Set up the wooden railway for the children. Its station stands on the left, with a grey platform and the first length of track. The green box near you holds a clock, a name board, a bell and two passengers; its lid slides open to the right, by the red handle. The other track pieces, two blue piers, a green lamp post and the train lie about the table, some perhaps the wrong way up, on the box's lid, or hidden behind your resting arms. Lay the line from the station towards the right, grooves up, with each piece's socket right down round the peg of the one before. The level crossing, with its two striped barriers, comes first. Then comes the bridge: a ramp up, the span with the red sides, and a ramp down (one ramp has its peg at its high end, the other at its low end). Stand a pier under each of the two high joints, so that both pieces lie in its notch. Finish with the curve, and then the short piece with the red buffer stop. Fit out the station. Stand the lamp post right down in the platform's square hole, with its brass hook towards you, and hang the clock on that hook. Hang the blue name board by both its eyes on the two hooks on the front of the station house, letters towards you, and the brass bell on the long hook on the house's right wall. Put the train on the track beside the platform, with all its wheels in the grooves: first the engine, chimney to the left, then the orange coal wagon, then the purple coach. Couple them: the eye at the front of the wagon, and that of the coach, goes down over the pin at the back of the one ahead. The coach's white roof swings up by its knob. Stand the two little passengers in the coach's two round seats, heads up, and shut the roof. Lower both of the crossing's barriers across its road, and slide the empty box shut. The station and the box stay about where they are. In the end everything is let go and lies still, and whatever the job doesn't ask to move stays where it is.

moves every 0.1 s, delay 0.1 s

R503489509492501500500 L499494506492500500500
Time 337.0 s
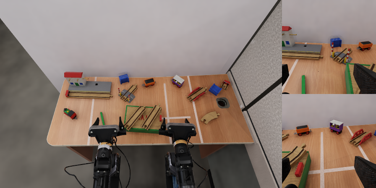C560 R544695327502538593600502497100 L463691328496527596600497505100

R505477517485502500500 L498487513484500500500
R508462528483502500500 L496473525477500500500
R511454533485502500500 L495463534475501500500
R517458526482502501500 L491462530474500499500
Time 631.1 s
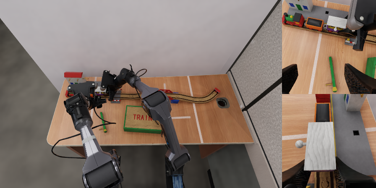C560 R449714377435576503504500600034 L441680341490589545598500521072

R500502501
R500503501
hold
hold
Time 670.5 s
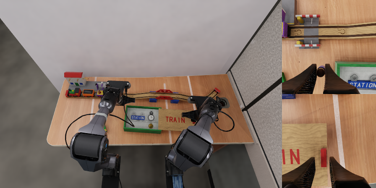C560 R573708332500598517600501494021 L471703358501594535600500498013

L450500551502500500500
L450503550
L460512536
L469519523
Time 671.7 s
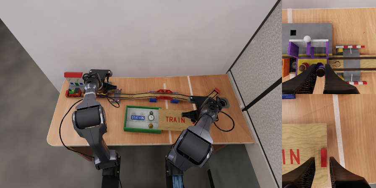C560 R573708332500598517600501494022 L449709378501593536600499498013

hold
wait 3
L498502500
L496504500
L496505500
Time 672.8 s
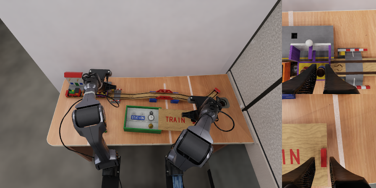C560 R573708332500598517600501494022 L448710380501593538600500498013

L500504496
L500503496
L500503496
L500504496
L500503497
hold
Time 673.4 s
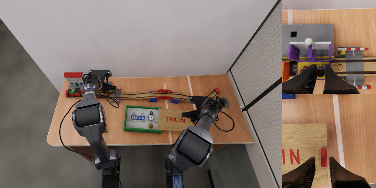C560 R573708332500598517600501494022 L448711379501593537600499498013

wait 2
L500496499
L499492499
L499495499
L500498499
L500500499
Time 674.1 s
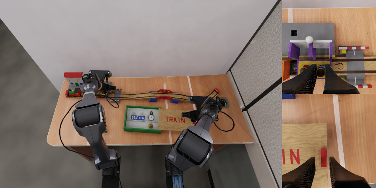C560 R573708332500598517600501494022 L447711379501593537600499498013

L500501500
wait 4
L500502500
L500503499
L500505500
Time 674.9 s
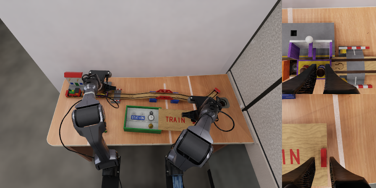C560 R573708332500598517600501494022 L447712379502593537600499498013

L500506500
L500508500
L500509500
L500506500
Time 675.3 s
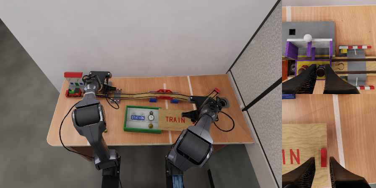C560 R573708332500598517600501494022 L447714379502593537600499498013

L500503500
hold
hold
hold
L500501500500500501514
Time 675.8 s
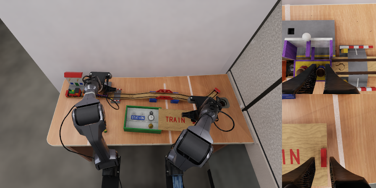C560 R573708332500598517600501494022 L447715379502593537600499498013

L500500500500500501510
hold
hold
hold
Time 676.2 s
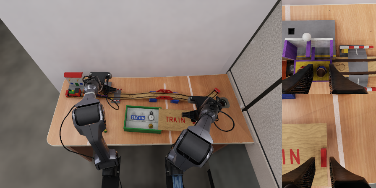C560 R573708332500598517600501494022 L447715379501593537600500498023

hold
L500490496
L500481492
L500471487
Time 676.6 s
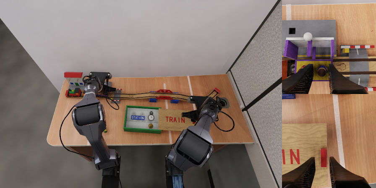C560 R573708332500598517600501494022 L447714378501593537600500498023

L501465485
L499472501497500499500
L497480519494500500500
L495486535490500500500
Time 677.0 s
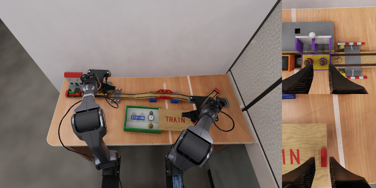C560 R573708332500598517600501494022 L447706377501593536600500497023

L495492542487500500500
L498495540486501500500
L500495535487501500500
L501497519491501500500
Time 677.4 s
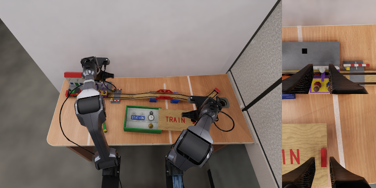C560 R573708332500598517600501494022 L444703392500597525600501498023

L502497506494501500500
L503498498497501499483
L503498497498501499483
L503497498498501499493
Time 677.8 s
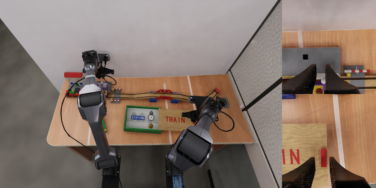C560 R573708332500598517600501494022 L444703396500598520600501497009

L503497498
L503498499
L502499500
L502499500
